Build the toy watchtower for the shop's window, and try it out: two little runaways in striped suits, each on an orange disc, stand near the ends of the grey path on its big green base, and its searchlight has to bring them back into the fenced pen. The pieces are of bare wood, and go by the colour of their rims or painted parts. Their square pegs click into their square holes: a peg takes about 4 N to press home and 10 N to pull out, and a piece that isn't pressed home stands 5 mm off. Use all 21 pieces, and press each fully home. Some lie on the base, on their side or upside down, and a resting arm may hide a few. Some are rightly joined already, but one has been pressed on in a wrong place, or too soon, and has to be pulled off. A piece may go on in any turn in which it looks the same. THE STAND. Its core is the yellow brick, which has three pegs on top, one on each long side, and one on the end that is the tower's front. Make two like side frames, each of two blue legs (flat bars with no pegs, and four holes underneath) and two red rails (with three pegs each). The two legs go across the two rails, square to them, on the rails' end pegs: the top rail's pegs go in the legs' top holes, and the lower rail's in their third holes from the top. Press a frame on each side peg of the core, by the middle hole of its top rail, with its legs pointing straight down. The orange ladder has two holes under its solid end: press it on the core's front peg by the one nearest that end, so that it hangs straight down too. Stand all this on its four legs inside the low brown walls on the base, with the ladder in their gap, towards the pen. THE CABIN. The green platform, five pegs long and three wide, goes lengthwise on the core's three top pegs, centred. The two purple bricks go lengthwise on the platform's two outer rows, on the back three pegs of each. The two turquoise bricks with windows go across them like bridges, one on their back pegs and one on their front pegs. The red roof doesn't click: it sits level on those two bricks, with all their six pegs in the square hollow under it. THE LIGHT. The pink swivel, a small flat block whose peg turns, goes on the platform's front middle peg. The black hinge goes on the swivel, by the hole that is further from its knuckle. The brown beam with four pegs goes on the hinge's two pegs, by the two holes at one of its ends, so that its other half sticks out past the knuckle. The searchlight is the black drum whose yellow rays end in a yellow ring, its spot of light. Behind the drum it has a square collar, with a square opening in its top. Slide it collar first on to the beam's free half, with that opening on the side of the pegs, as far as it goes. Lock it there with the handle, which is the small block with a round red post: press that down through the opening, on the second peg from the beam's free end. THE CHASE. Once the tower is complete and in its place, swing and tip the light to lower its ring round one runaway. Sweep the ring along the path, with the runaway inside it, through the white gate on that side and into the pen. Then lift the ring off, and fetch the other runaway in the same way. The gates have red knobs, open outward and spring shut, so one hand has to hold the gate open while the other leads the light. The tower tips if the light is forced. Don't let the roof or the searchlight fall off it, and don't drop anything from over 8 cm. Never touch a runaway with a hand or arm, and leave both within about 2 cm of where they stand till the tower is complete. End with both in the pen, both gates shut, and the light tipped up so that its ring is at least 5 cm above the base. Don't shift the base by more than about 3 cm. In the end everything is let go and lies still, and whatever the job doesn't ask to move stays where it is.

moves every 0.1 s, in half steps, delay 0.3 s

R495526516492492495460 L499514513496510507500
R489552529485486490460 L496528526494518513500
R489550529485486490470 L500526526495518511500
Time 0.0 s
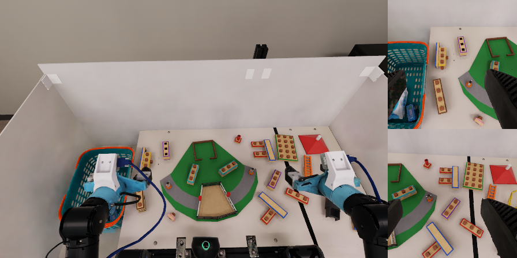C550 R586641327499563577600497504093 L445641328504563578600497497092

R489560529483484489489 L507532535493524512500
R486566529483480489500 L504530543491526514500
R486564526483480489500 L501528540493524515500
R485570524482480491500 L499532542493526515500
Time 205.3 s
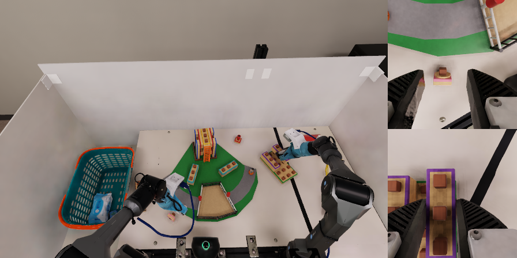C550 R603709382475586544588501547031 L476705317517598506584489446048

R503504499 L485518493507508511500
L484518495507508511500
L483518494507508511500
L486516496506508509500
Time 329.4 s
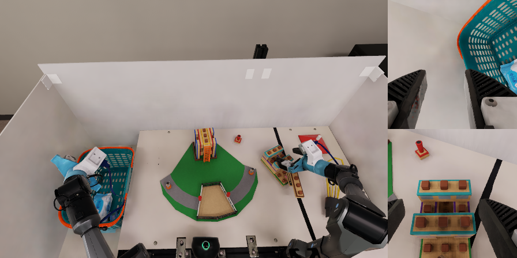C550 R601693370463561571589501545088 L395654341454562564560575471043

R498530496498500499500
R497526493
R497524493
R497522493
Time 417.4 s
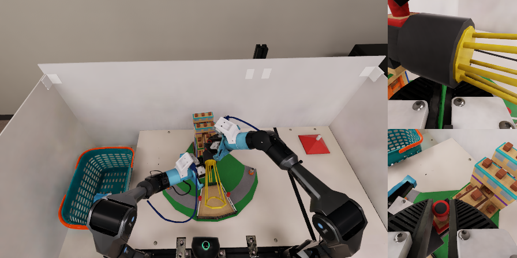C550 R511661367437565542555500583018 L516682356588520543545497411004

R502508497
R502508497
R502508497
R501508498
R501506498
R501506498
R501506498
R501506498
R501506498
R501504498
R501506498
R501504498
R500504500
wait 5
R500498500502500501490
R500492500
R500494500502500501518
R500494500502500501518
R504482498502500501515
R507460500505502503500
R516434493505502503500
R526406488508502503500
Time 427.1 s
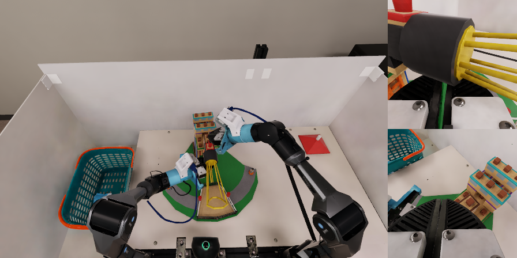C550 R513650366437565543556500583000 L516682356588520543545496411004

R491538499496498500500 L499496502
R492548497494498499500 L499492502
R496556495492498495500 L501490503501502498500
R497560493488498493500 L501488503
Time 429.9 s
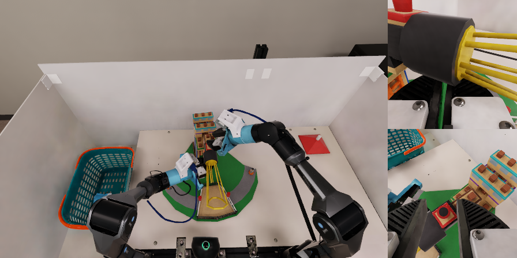C550 R514651365438567540555501584034 L516682356588521543544497410004

R500490500
R500496500
hold
hold
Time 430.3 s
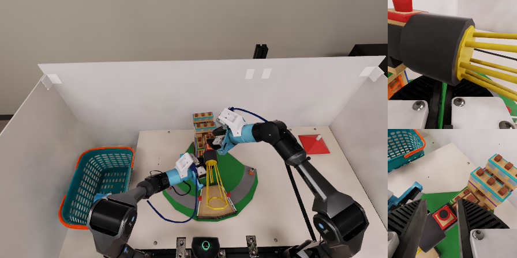C550 R514649365437566541555500583034 L516682356588521543544497410004

R491510504500498500466
R481520507500498500466
R481522507500498500479
R485526505
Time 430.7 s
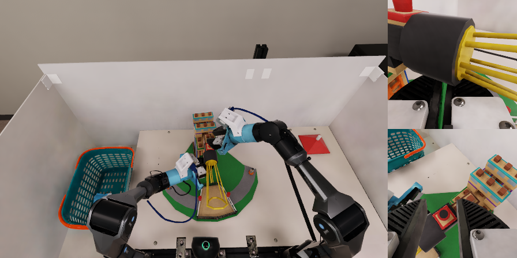C550 R514649365437566541555500583021 L516682356588521543544497410004

R491530504
R494532501
R494532501
R494530501
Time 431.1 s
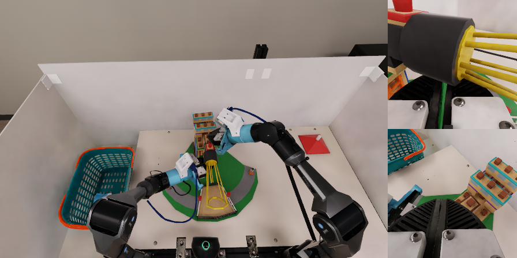C550 R513650366437565542555500583000 L516682356588521543544497410004

R494538499496498500500 L502496501
R495548497494498499500 L502492501501500498500
R499564494489498495500 L501488503
R501572491486498491500 L501484503502500497500
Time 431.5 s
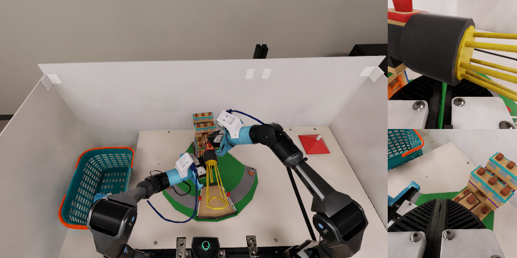C550 R513653366437566542555499583000 L516682356588521543544497410004

R503570488485498490500 L502484504
R504564486485496490500 L503486502
R504564486483496489500 L503484502
R504564486483496489500 L501486503
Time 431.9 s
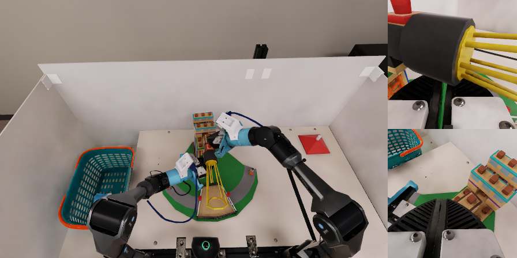C550 R513655367437565543556500583000 L516683356588521543544497410004

R500542488490496494500 L501492503
R496520491494498499500 L502498501500500500500
R498516492494498499500
R499510494495498497500 L500498500
R500500493 L500500500
R499492494
R498488496
R497482501499500502500
R496476502
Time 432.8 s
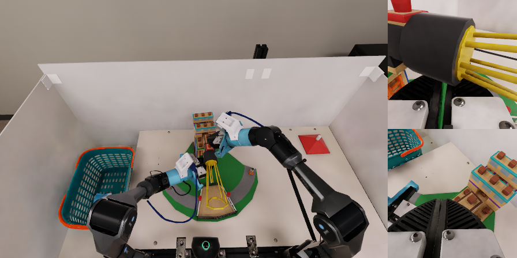C550 R513655366437565542555499583000 L516683356588521543544497410004

R495474504
R501472503503500502535
R504474500503500502535
R508476498503502502526
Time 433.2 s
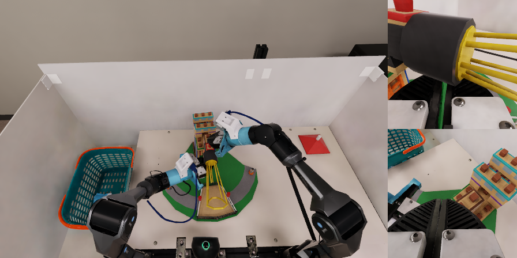C550 R513654365437567540555501584000 L516682356588521543545496411004

R508474498503502502507
R510472499505502503500
R509472501505502503500
R505474503505502503500
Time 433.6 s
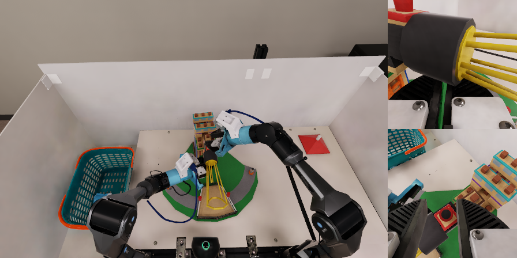C550 R513653365437567539554501584034 L516682356588521543545496411004

R503476502504502505500
R502478504504502505500
R502478504507502504500
R501480503505500503500
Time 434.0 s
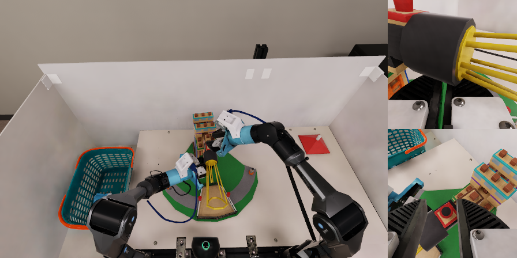C550 R514652364438568539554501584034 L516682356588521543545496411004

R501484503
R500490504
R499496502
hold
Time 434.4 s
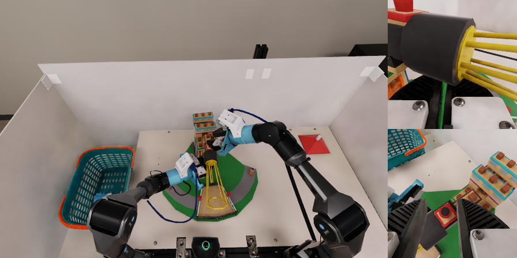C550 R514650364437567541555500584034 L516682356588521543545496411004

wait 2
R496506502497514498496
R492510505493526493500
R493514507489536491500
R495514508489540488500
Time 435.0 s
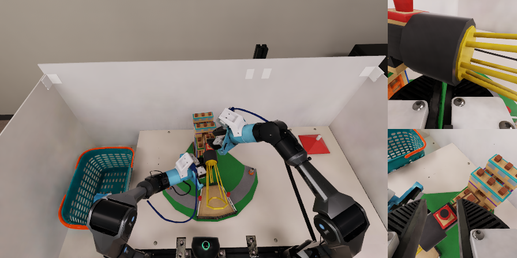C550 R514649365437566541556501583034 L516682356588521543545496411004

R497520512487542487500
R498526511485544486500
R501528510485544483500
R502528508486544484500
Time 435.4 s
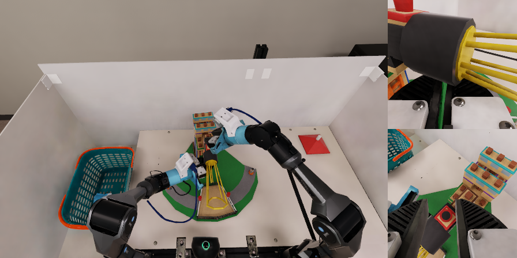C550 R512649365450571550572502570031 L516682356588521543545496411004

R506530506491530487500
R507534504495516492500
R505536503497506493500
R503540502499502494500
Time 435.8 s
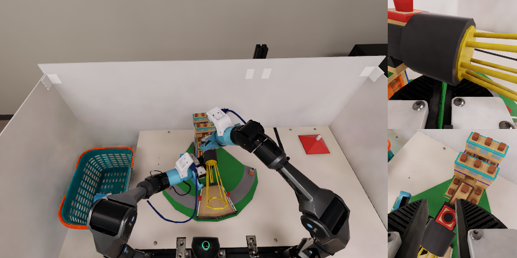C550 R511651366464576553584502554031 L516682356588521543545496411004

R503530502
R504526505
R505524503
R505524503
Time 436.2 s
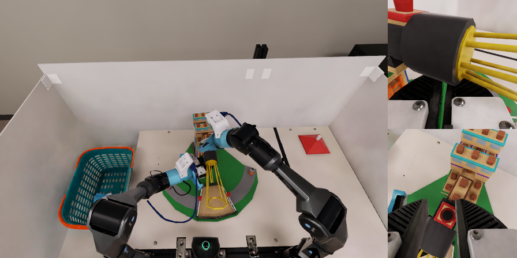C550 R512656366468578553586501551031 L516682356588521543545496411004

R503520502502502497495
R503518502502502497495
R505516503
R504516500
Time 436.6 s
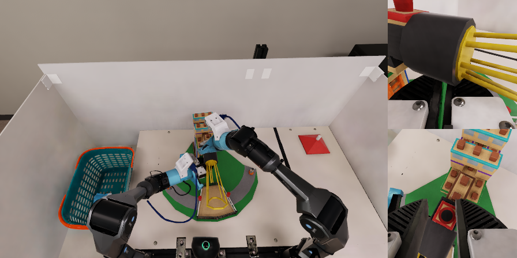C550 R512659366468578553586501551030 L516683356588521543545496411004

R504512500
R504508500
R504506500
R504506500
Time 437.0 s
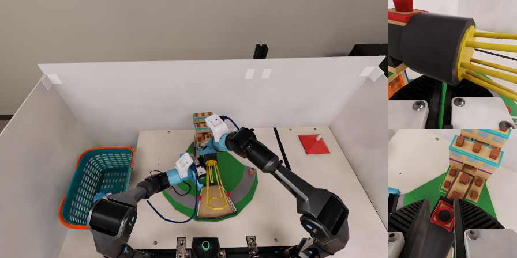C550 R512661367468578553587501550027 L516682356588521543545496411004

R504506500
R502506501
hold
hold
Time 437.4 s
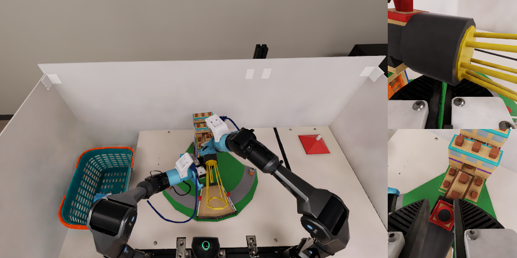C550 R512661367469578554587500550027 L516682356588521543545496411004

hold
hold
R502502501499500502495
R504504500498500503495
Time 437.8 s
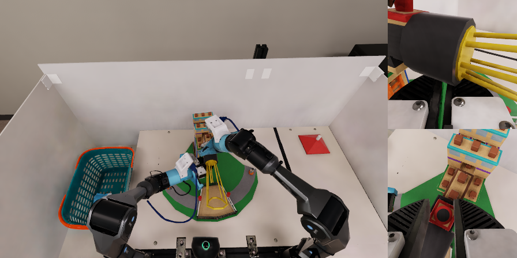C550 R512662367470578554587499550027 L516682356588521543545496411004

R504506500
R501508498
R502508501
R502508501
R503514499496502500500 L499496502
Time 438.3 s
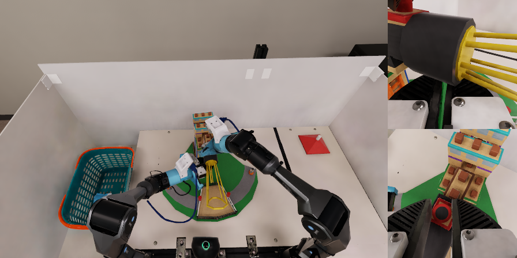C550 R512662366469578554587500550023 L516682356588521543545496411004

R504524498492502497500 L501492503
R505540496490502494500 L501490503501500498500
R507558493486502491500 L500490504
R509570489485500486500 L501490503
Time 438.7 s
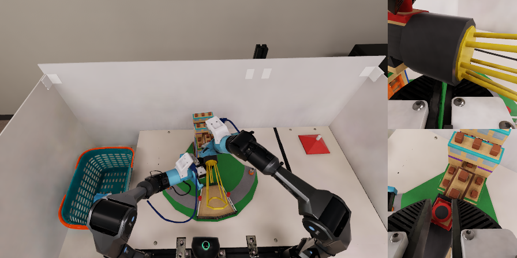C550 R512663366469578554587500550023 L516682356588521543545496411004

R509580486483500482500 L501488503
R512576489481502486500 L501488503
R514574490478502491500 L501488503
R512574489479502489500 L501488503
R510572488481502486500 L501488503
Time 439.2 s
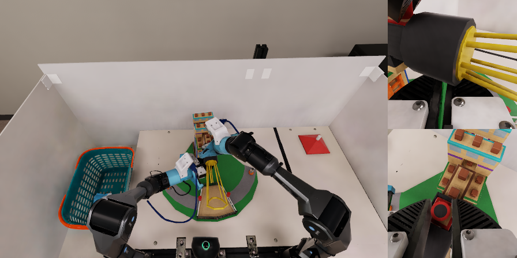C550 R513664366469578554586499550023 L516683356588521543545496411004

R509574486481502486500 L501488503
R510574485481502486500 L501490503
R508554491486502489500 L501492503
R506536494490502494500 L501496503
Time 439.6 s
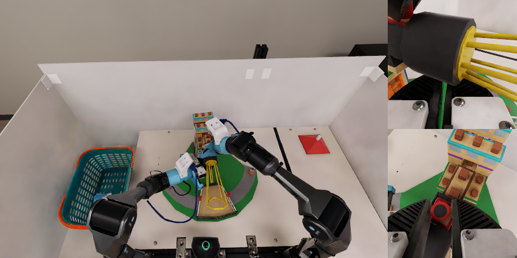C550 R513664366469578554586500550023 L516683356588521543545496411004

R505526496492502495500 L499498502
R502518497493502496500 L500500500
R501512498494502499500
R501506498496500500500 L500502500
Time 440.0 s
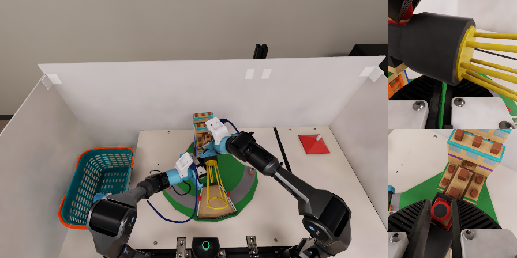C550 R513664367469578554587500550023 L516682356588521543545496411004

R500502500 L500504500500500500500
R500496500497500501500 L500506500
R498496499 L498508499
R497494498 L498510499
R497488498 L498510499
R497488498 L498512499
R497496501 L498512499
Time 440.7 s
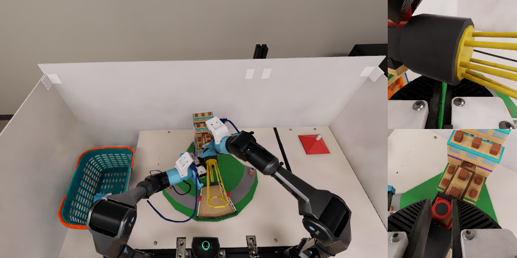C550 R513663367469578554587500550023 L516681356588520543544496410004

R498502499 L498510499
R497504498 L498512499
R497506498 L498512499
R497506498 L498510499
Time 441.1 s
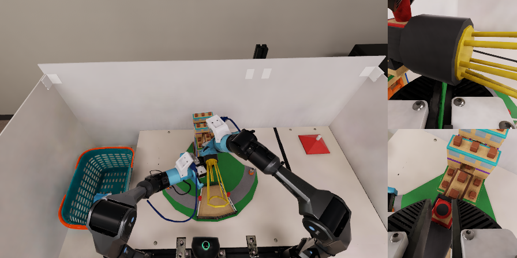C550 R513661367469577555587500550023 L516681356588520543544497410004

R498504499 L498510499
L498508499
L501506498
hold
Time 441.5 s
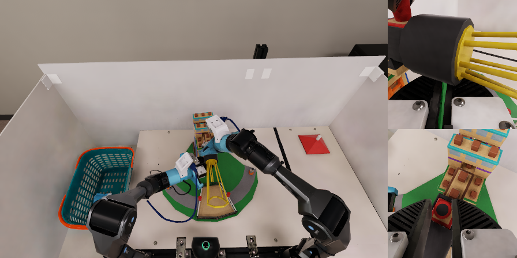C550 R512662367469578554587501550023 L516682356588520543544497410004

hold
R499500502500500500515 L483506494
R499500502500500500515 L467510489
R502484497500500500510 L455516481
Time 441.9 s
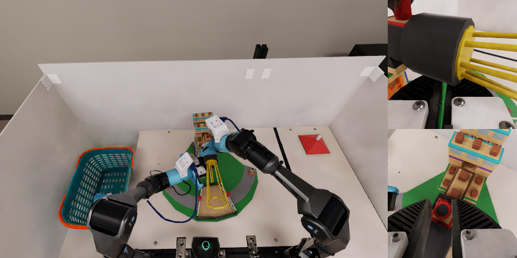C550 R512662366469579553587501550023 L516682356588520543544496410004

R505470492 L450518474
R509450486 L449520468504502505500
R513436482 L449520465504502505500
R539452491503502502500 L467514474504502505500
